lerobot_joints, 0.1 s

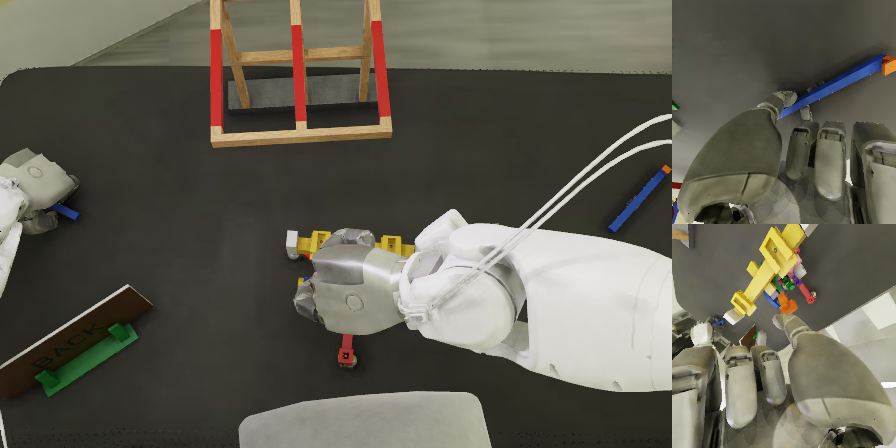R joints 141 -26 -46 119 -114 -14 6, 356 40 259, 44 19 -88, -2 -97 -22, 23, tips -48 -75 196, -45 -103 196, -28 -73 100, -8 -77 94, 10 -85 84. L joints 69 -55 2 47 -130 -1 24, 527 482 13, 6 26 -96, 98 -21 0, 15, tips -46 81 191, -45 104 190, -28 77 99, -7 79 94, 11 85 83. Camera 170 35 1015, 32 1 -95, 2 -100 0
{"right_j1.pos": 140.6, "right_j2.pos": -25.7, "right_j3.pos": -46.1, "right_j4.pos": 119.3, "right_j5.pos": -114.1, "right_j6.pos": -14.1, "right_j7.pos": 6.4, "right_grip.pos": 24, "right_thumb_x.pos": -48.0, "right_thumb_y.pos": -74.8, "right_thumb_z.pos": 196.0, "right_index_x.pos": -44.6, "right_index_y.pos": -103.3, "right_index_z.pos": 195.6, "right_middle_x.pos": -28.2, "right_middle_y.pos": -73.2, "right_middle_z.pos": 99.6, "right_ring_x.pos": -8.3, "right_ring_y.pos": -77.1, "right_ring_z.pos": 94.0, "right_little_x.pos": 10.1, "right_little_y.pos": -84.6, "right_little_z.pos": 84.0, "left_j1.pos": 68.5, "left_j2.pos": -54.7, "left_j3.pos": 2.2, "left_j4.pos": 47.5, "left_j5.pos": -129.9, "left_j6.pos": -1.4, "left_j7.pos": 23.9, "left_grip.pos": 16, "left_thumb_x.pos": -45.7, "left_thumb_y.pos": 80.9, "left_thumb_z.pos": 191.1, "left_index_x.pos": -45.4, "left_index_y.pos": 103.9, "left_index_z.pos": 189.6, "left_middle_x.pos": -28.2, "left_middle_y.pos": 76.6, "left_middle_z.pos": 99.0, "left_ring_x.pos": -7.4, "left_ring_y.pos": 79.0, "left_ring_z.pos": 93.9, "left_little_x.pos": 11.1, "left_little_y.pos": 85.4, "left_little_z.pos": 83.4}

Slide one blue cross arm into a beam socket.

{"right_j1.pos": 140.6, "right_j2.pos": -25.7, "right_j3.pos": -46.1, "right_j4.pos": 119.3, "right_j5.pos": -114.1, "right_j6.pos": -14.1, "right_j7.pos": 6.4, "right_grip.pos": 27, "right_thumb_x.pos": -47.6, "right_thumb_y.pos": -75.7, "right_thumb_z.pos": 195.7, "right_index_x.pos": -44.3, "right_index_y.pos": -102.7, "right_index_z.pos": 195.3, "right_middle_x.pos": -28.3, "right_middle_y.pos": -73.3, "right_middle_z.pos": 99.5, "right_ring_x.pos": -8.3, "right_ring_y.pos": -77.1, "right_ring_z.pos": 94.0, "right_little_x.pos": 10.1, "right_little_y.pos": -84.6, "right_little_z.pos": 84.0, "left_j1.pos": 70.2, "left_j2.pos": -54.5, "left_j3.pos": -1.8, "left_j4.pos": 47.1, "left_j5.pos": -127.5, "left_j6.pos": -2.5, "left_j7.pos": 23.3, "left_grip.pos": 13, "left_thumb_x.pos": -45.7, "left_thumb_y.pos": 80.9, "left_thumb_z.pos": 191.1, "left_index_x.pos": -45.4, "left_index_y.pos": 103.9, "left_index_z.pos": 189.6, "left_middle_x.pos": -28.1, "left_middle_y.pos": 76.6, "left_middle_z.pos": 99.1, "left_ring_x.pos": -7.5, "left_ring_y.pos": 79.1, "left_ring_z.pos": 93.8, "left_little_x.pos": 11.1, "left_little_y.pos": 85.4, "left_little_z.pos": 83.4}
